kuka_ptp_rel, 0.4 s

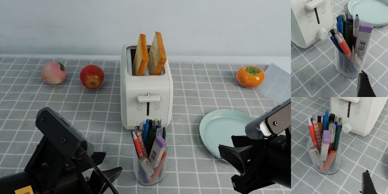R joints 33 58 -29 -2 8 0, 259 -130 192, 69 45 -56, 55 -84 1, 27. L joints -43 60 -26 -1 1 0, 229 80 183, 62 -58 -53, -69 -72 -1, 32. Camera 16 29 525, 74 -3 -67, -1 -100 3

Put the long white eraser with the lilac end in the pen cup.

R: GRIP(28.0)
L: PTP_REL {A1 0.09, A2 -2.10, A3 -1.18, A4 1.89, A5 5.45, A6 -2.40}
L: GRIP(30.9)
